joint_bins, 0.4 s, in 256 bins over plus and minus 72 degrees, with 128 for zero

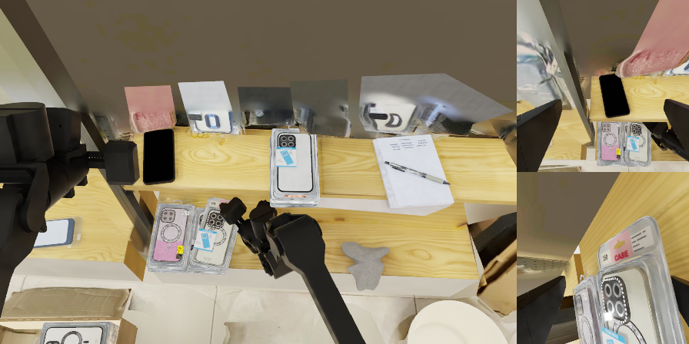R joints 27 170 74 67 -15 74, 444 45 59, 64 62 -46, -23 -42 -88, 86. L joints 0 69 73 -44 1 1, 352 229 543, 77 -1 -64, -2 -100 -1, 86. Camera -1 -49 1100, 49 2 -87, 2 -100 -1

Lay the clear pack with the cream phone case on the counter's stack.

129 129 132 125 128 128 249 128 128 128 128 128 128 255
